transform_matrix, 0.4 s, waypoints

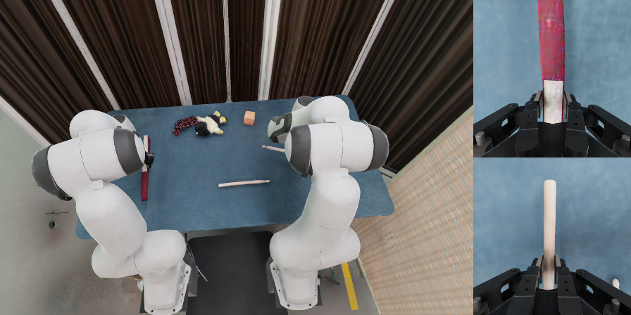R 494 -298 87, -1 1 -100, -96 27 2, 14. L 446 383 75, 0 -1 -100, -6 100 -1, 28. Camera -169 -24 1135, 52 -1 -86, -4 -100 -1
right matrix: -0.271 -0.963 -0.013 0.494 -0.963 0.271 0.013 -0.298 -0.009 0.016 -1.000 0.087; gripper: 0.014
left matrix: -0.998 -0.060 -0.005 0.446 -0.060 0.998 -0.013 0.383 0.005 -0.013 -1.000 0.075; gripper: 0.028

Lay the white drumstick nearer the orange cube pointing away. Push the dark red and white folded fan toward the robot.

right matrix: -0.615 -0.788 -0.001 0.480 -0.788 0.615 0.001 -0.322 0.000 0.001 -1.000 0.085; gripper: 0.000
left matrix: -0.999 -0.053 0.005 0.443 -0.053 0.999 0.001 0.391 -0.005 0.001 -1.000 0.031; gripper: 0.000
